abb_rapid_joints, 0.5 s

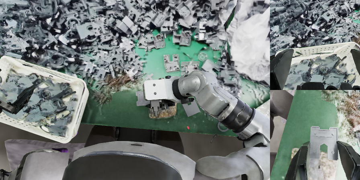R joints -33 -49 45 -26 12 36 55, 173 -30 45, -14 63 -77, 98 19 -2, 38. L joints 17 40 70 -48 -16 74 -80, 168 273 182, 75 -32 -58, -38 -93 1, 81. Camera 80 -3 723, 16 1 -99, 8 -100 0
T_ROB_R: MoveAbsJ [-32.6,-49.0,45.3,-25.7,12.5,35.7,55.3], vmax, fine, tool0;
T_ROB_R: g_MoveTo 38.4;
T_ROB_L: MoveAbsJ [17.2,39.9,69.9,-48.0,-16.0,73.5,-80.2], vmax, fine, tool0;
T_ROB_L: g_MoveTo 81.4;

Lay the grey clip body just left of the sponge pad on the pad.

T_ROB_R: MoveAbsJ [-32.3,-49.6,44.3,-26.5,13.2,36.0,54.9], vmax, fine, tool0;
T_ROB_R: g_MoveTo 33.0;
